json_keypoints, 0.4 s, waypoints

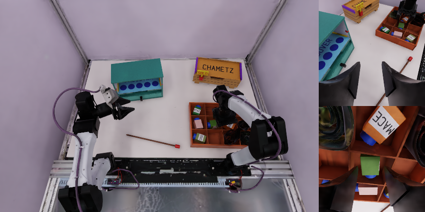R 242 -266 65, 4 -25 -97, -99 -15 0, 54. L 235 185 262, 48 -87 -14, -87 -49 1, 43. Camera -159 29 954, 49 3 -87, 1 -100 -2
{"right": {"points": [237.4, -236.2, 180.6, 278.6, -260.8, 64.5, 205.3, -272.0, 64.5]}, "left": {"points": [177.9, 288.8, 279.1, 207.8, 169.5, 262.3, 263.0, 200.2, 261.7]}}

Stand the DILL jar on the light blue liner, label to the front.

{"right": {"points": [237.6, -233.3, 156.2, 278.3, -257.9, 40.0, 205.1, -269.4, 40.4]}, "left": {"points": [177.8, 288.7, 279.1, 207.6, 169.3, 262.2, 263.4, 200.4, 261.8]}}
